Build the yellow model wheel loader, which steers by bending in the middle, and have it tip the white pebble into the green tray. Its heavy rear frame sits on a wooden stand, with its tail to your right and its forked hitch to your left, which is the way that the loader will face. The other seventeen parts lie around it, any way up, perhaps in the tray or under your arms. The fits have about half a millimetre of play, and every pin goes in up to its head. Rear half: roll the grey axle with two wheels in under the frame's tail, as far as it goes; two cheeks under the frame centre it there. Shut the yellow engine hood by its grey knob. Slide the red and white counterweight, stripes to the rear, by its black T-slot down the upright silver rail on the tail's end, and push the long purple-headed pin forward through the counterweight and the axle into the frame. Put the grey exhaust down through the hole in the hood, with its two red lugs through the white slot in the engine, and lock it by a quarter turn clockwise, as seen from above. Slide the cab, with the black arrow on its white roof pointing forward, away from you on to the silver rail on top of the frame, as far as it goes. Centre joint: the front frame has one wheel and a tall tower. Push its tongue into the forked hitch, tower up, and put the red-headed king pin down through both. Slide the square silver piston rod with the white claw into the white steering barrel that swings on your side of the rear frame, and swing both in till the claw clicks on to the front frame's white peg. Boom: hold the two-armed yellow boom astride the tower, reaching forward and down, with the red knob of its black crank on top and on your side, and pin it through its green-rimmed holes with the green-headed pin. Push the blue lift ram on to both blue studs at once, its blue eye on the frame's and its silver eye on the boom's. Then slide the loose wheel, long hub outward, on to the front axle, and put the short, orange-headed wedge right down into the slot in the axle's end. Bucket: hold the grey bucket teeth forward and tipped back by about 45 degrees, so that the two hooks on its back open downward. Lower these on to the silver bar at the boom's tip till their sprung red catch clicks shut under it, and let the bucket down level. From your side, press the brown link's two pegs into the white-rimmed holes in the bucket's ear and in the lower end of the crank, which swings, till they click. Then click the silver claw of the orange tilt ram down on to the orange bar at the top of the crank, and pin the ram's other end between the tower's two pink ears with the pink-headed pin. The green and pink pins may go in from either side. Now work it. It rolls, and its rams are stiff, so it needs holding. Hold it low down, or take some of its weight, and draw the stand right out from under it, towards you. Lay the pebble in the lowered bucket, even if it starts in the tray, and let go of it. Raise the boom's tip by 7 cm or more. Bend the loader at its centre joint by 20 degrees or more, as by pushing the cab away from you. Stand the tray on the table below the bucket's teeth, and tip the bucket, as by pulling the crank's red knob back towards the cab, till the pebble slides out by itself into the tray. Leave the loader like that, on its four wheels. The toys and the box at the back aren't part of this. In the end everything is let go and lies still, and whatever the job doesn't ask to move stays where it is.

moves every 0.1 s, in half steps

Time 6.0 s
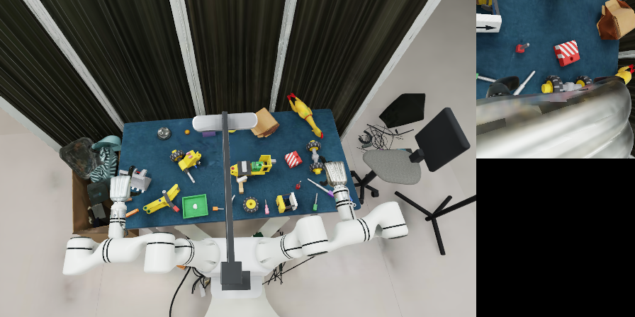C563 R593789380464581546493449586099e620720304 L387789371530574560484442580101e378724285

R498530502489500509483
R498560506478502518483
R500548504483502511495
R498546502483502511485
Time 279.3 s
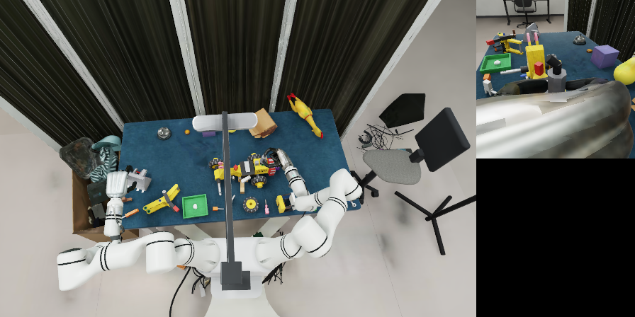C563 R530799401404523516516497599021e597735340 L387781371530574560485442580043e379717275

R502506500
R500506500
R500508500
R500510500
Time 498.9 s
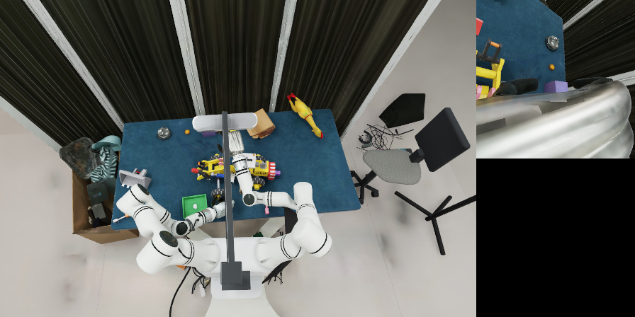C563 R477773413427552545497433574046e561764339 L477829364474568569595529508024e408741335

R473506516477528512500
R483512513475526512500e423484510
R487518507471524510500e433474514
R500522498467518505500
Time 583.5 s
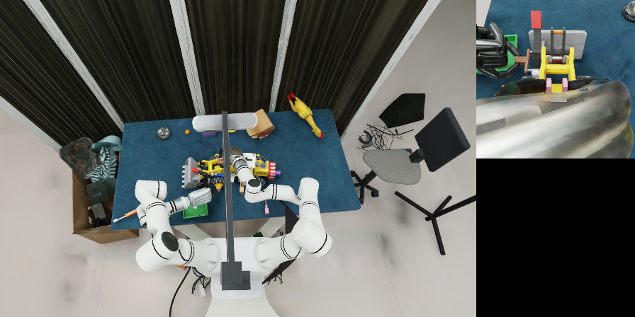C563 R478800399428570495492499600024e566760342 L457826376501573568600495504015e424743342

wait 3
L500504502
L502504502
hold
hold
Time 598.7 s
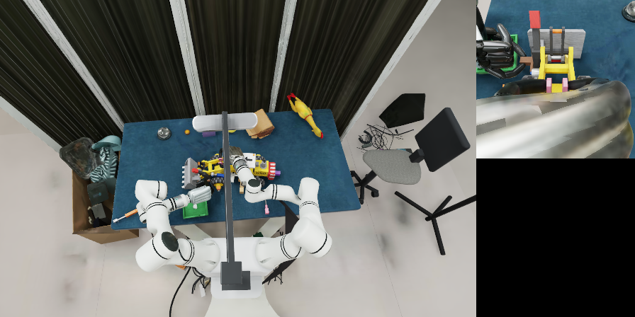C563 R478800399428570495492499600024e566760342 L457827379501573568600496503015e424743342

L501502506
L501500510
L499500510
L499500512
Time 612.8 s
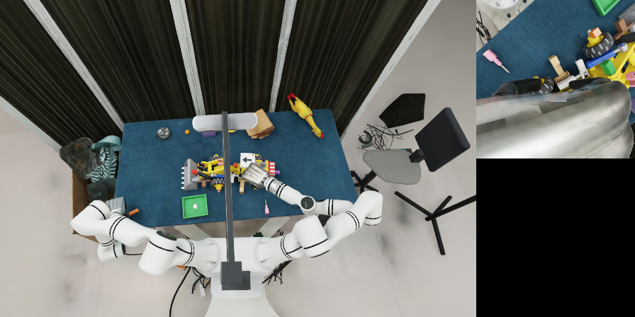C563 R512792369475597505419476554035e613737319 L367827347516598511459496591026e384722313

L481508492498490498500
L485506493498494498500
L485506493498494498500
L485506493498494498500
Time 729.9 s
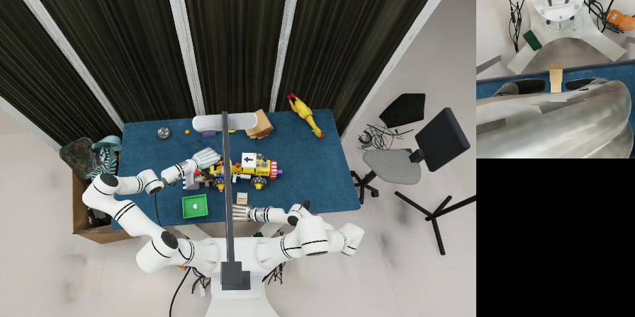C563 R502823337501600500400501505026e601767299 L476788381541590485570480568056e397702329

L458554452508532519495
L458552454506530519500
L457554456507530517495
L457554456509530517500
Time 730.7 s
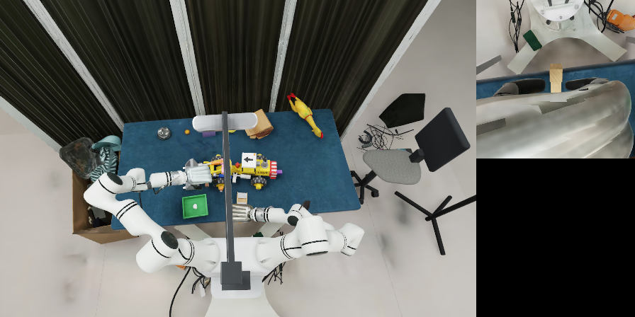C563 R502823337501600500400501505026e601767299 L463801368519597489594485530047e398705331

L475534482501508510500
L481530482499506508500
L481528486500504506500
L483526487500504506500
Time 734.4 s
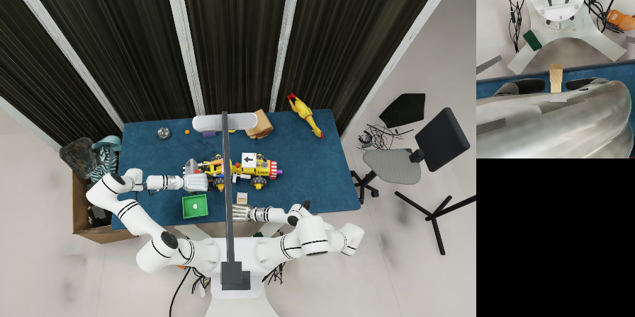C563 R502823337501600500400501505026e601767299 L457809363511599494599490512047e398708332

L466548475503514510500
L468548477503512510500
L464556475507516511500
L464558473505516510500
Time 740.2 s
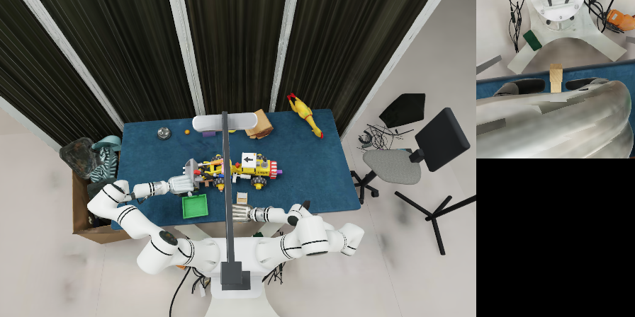C563 R502823337501600500400501505026e601767299 L441819366519598489592486538017e393721327

L482484529489466489490
L481486531489464489490
L481488531489464489490
L484488529489466487490
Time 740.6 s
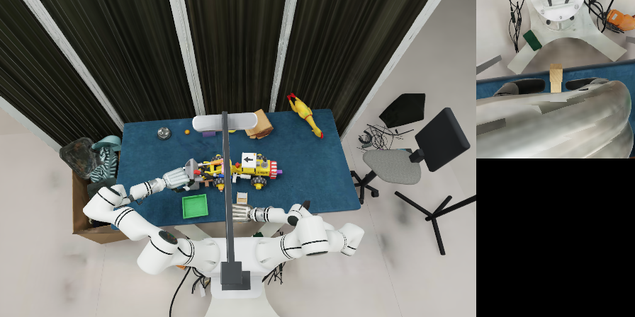C563 R502823337501600500400501505026e601767299 L438816372531594487578483561017e391720324

L482490529489466489490
L482492529489464489490
L481492531489464487490
L484494529489464487490
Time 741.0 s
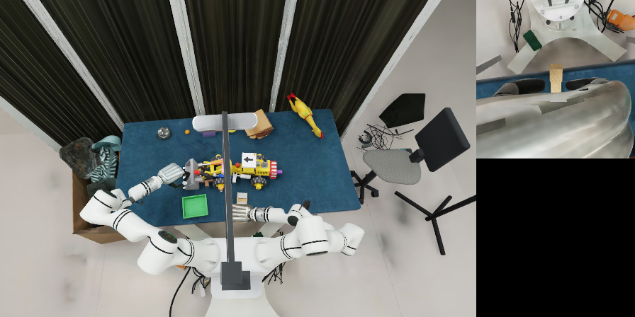C563 R502823337501600500400501505026e601767299 L434814378542590489558482580017e389720322

L484494529489466489490
L484496527487466489490
L482498529487464489490
L482500529487464487490
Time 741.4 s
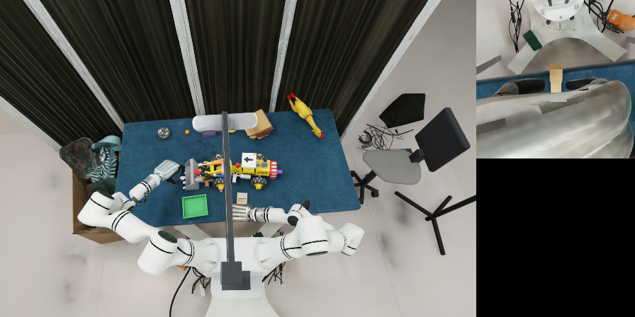C563 R502823337501600500400501505026e601767299 L431814384552585493534486593017e388719320

L484500529489466487490
L484506529489466489490
L486510527487464487490
L488518525487464487490
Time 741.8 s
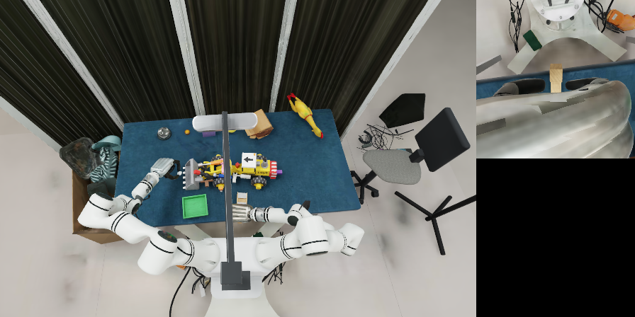C563 R502823337501600500400501505026e601767299 L427815391560580501508492599017e387720319

L490524525487466487490
L505532516491478489490
L513532507496492496490
L516530501
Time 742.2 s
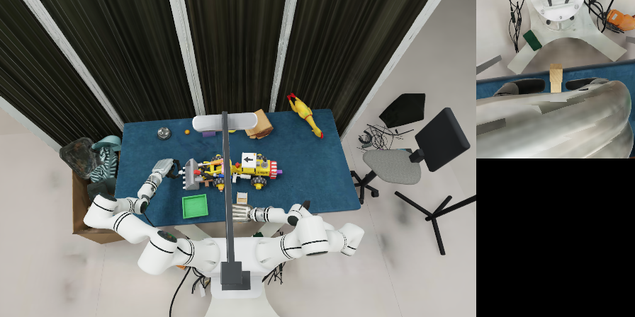C563 R502823337501600500400501505026e601767299 L428821394563577506495497600017e388725320

L510522503500498498490
L510518503
L506514504500498500490
L506512504498498500490
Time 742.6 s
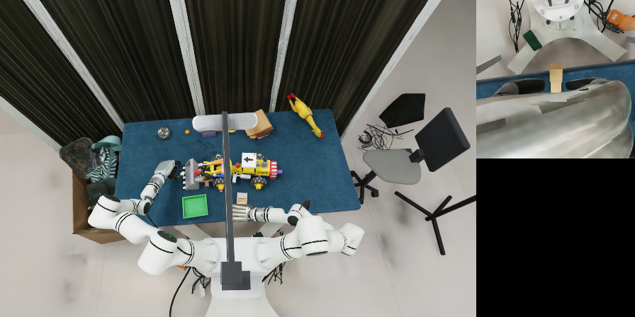C563 R502823337501600500400501505026e601767299 L429825394564577506493498600017e390729321

L508512503
L508512503500498498490
L506510502
L502504502
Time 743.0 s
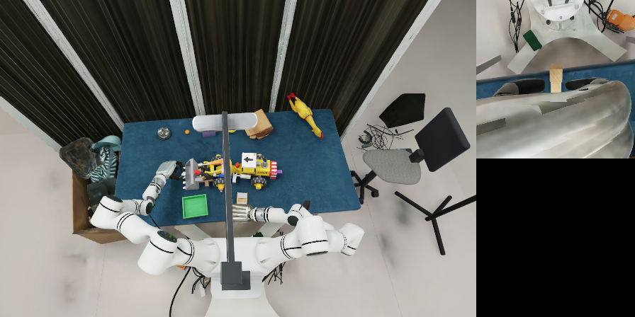C563 R502823337501600500400501505026e601767299 L430827394564576506492498600017e391732321

hold
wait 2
L506502500
L510506501
L514508501
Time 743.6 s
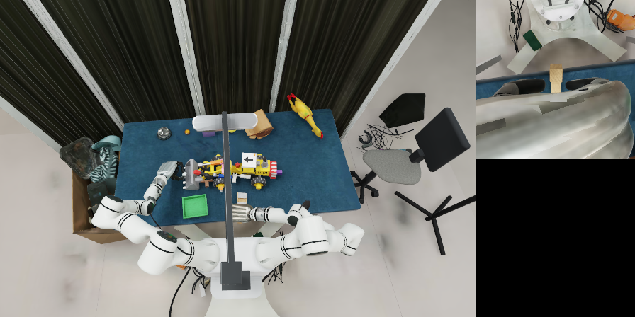C563 R502823337501600500400501505026e601767299 L431828394564576507492498600017e391733321

L514508503
L512504503
L512504503
L512506503
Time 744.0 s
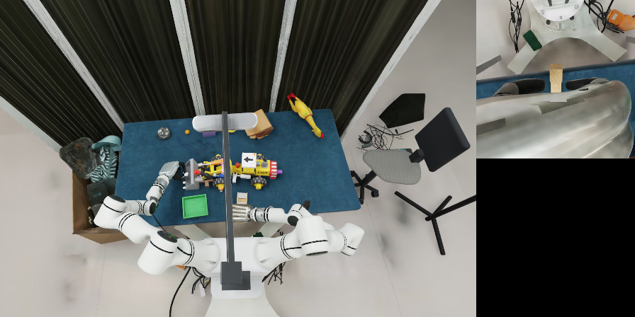C563 R502823337501600500400501505026e601767299 L433830395564576507492498600017e392734322

L514506501
L514506501
L512504503
L512504503
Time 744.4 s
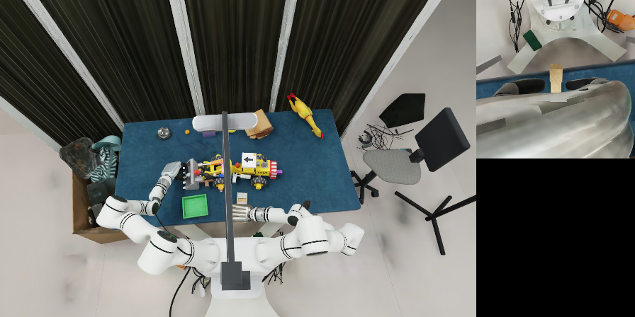C563 R502823337501600500400501505026e601767299 L436831395564576507492498600017e393736323

L512506503
L514508501
L514508501
L508504503
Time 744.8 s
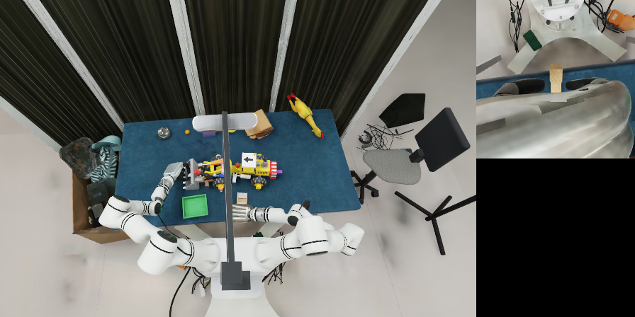C563 R502823337501600500400501505026e601767299 L438833395564576507492498600017e394738323

L506504502
L504506502
L506508500
L504506500
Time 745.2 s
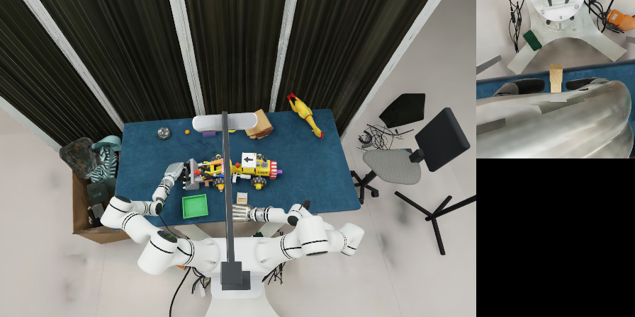C563 R502823337501600500400501505026e601767299 L438834395564576507492498600017e395739323

L502506500
L500506500
L500504498
L502502498
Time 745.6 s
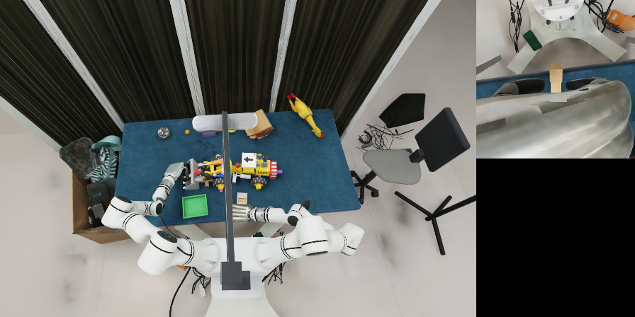C563 R502823337501600500400501505026e600768299 L438835396565576507492498600017e395740323

L502502498
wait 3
R497472508500504500500 L500500498500500500514
R495442514498508502500 L500500498500500500514
R492434521500508502500 L500500498500500500509
R494442530498510502496
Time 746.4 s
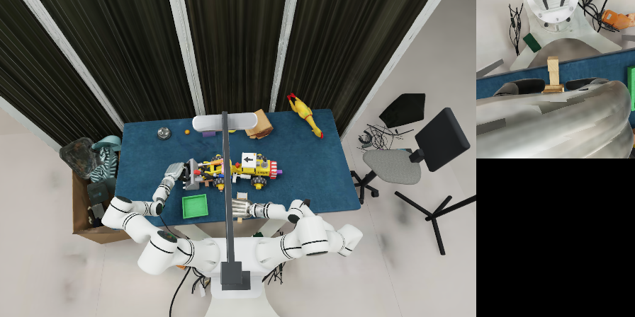C563 R501813339499600496401499512026e598770300 L438835396564576507492497600018e395740323

R489444537496514502500
R487444539496516502500
R487444541496516504500 L492494497
R488444545496518504500e479498560 L482486499
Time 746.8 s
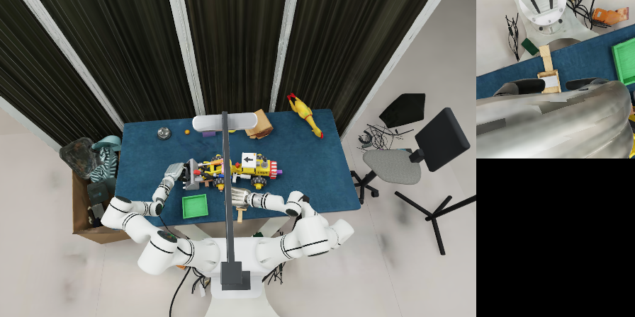C563 R498801347495599490403498524026e591773307 L438834395565576507492498600018e395739323

R488446545496518504500e482488569 L478480500
R488450551496520502491 L476480498
R489454555492524503491 L476480494
R490464545494520503500e482482553 L478484496
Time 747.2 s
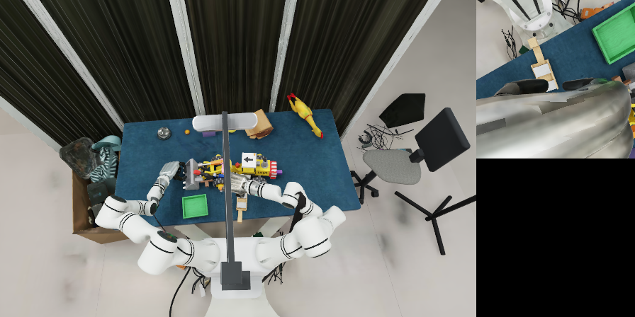C563 R495791356490598485408497540018e585771320 L433830395565576507492497600018e392735322

R490470549494522503496e486476553 L478480498
R489466559492526503495 L472476500
R494474546496518504500 L478482500
R494480544494518503500 L488482525498500506500
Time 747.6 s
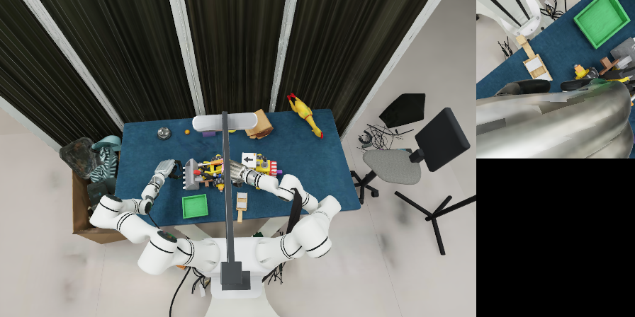C563 R493785366484597481416497554013e581767329 L429826396564576507492498600018e391730322

R491480555487528507500e478474544 L498478552495500508500
R491480563489532507500e478470544 L502470572499498508500
R495486562490530503500 L504474573499498510500
R497492538494518501500 L504484547
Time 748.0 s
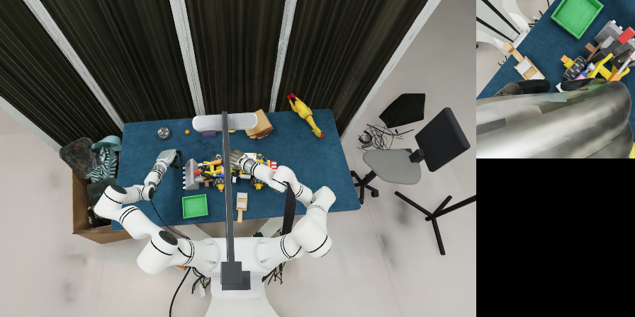C563 R492782378476594477429499571013e576763337 L429821408559580506491499600018e395726329

R497498538494520503495 L516506529
R496504550487528507495e480486520 L525532518
R499516558485532507496e485488517 L525524508
R501528558488532505500 L510508503
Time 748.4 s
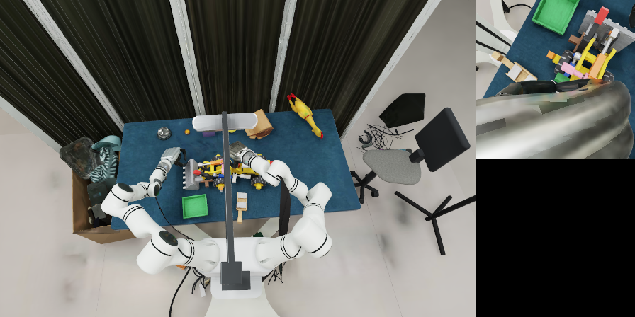C563 R491784388466590474446503584000e572762339 L433825411559580506491499600018e398729331

R498544548488530505500 L498498504
R497550540490526505500
R498540530494518503500e500496504
R490534519498508502500e509486511
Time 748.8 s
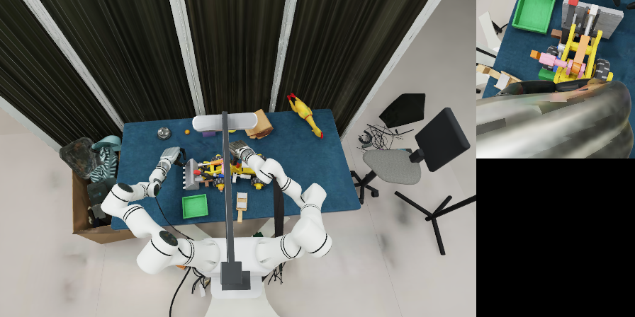C563 R490793396458587474461508592000e568764339 L432825412559581506491499600018e398729331

R491530517500502498500
R487528509
R487520507500502502500
R490518503e507486511
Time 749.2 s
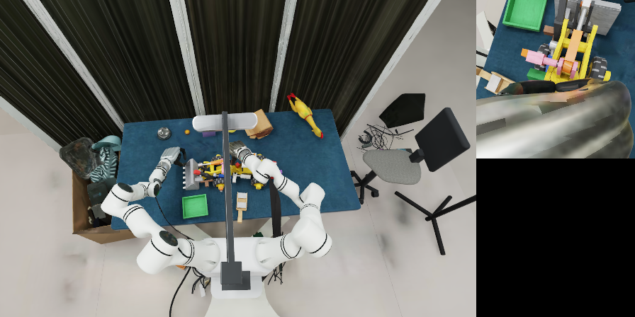C563 R488798398457587474463509592000e568763339 L433825412559581506491499600018e398729331

R492516503e513478515
R498514506
R494512505
R494512505
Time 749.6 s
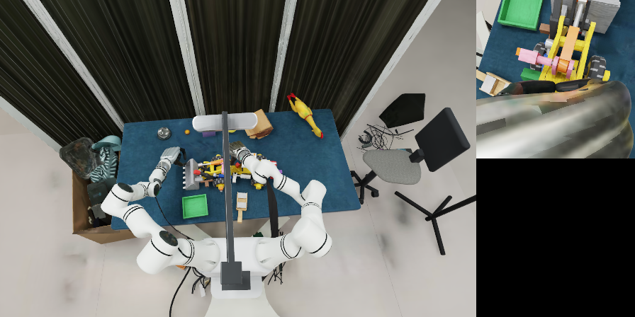C563 R488801399457587475463509592000e569761341 L433825412559581506491499600018e398729331

R492510501500500500500e501488510
R494506500e503486510
hold
hold
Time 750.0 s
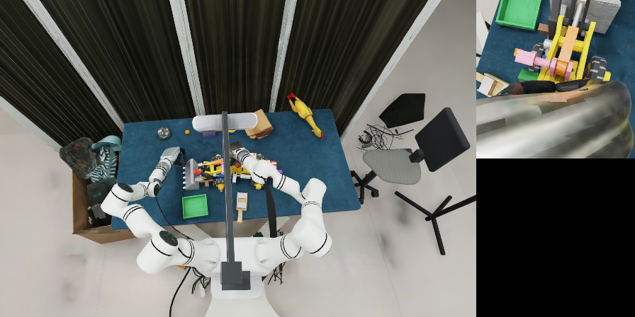C563 R487802399457587475463509592000e569760342 L433825412559580506491499600018e398729331

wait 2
R496504502
R494510501
R494510498
R494510498498500502500e503488508
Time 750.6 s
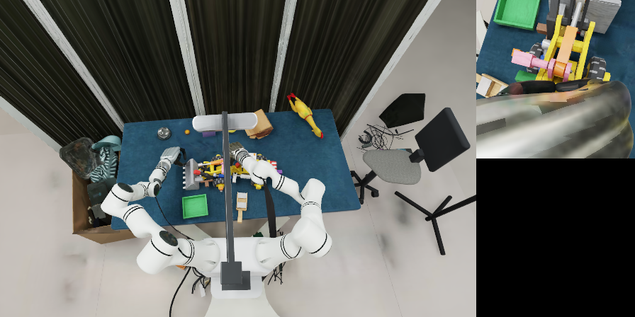C563 R486804400457587475463509593000e569760342 L433825412559580506491499600018e398729331

R498510500e507486511
R500510498
R498506498
R498508498
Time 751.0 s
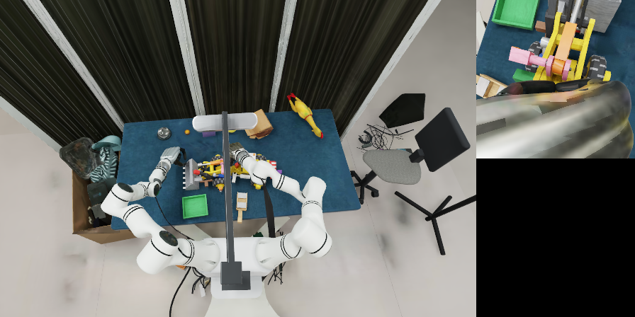C563 R486805400457587475463509592000e570759343 L433825412559580506491499600018e398729331

R498510496
R500500500
R500500500
hold
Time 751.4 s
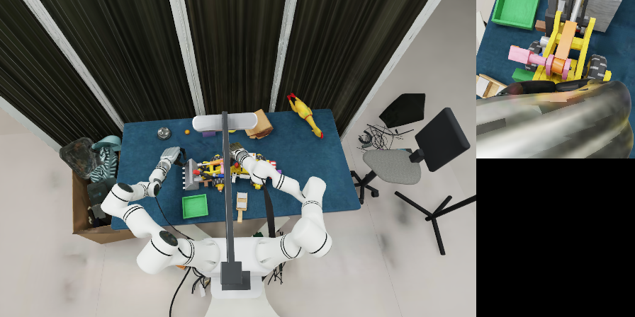C563 R486805400457586474463509592000e570759343 L433825412559580506491499600018e399729331

hold
hold
L506508500
R500504500 L512516503
R500504500 L514520501500500502500
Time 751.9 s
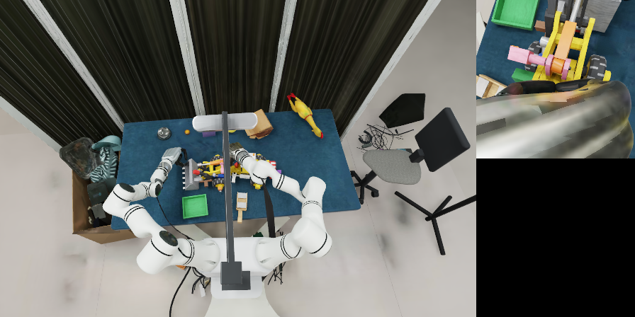C563 R486805400457586474463509592000e570759343 L434827412559581506491499600018e399731332

R500504498 L512516501
R502506498 L508512503
R502506498e507486509 L506512502
R502504498e507484511 L506512500
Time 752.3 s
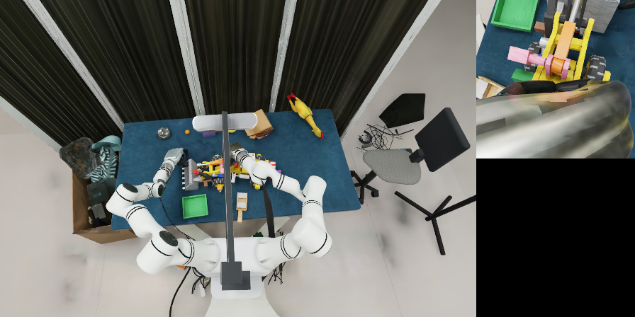C563 R485805400456586474463508592000e570758343 L436829412558581506491499600018e401733333

R504506498 L508512501
R504506498 L506512500
R504506498 L504508500
R504504498
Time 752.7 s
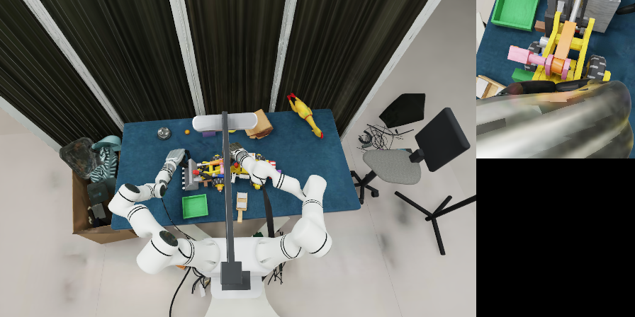C563 R485805400456586475463508592000e570757344 L437831412559581506491499600018e402735333

R504504498
R504506498
R504506498
R504504498
R504504498
R504506498
R504506498
R504506498 L500500500500500500477
R504504498 L500500500500500500477
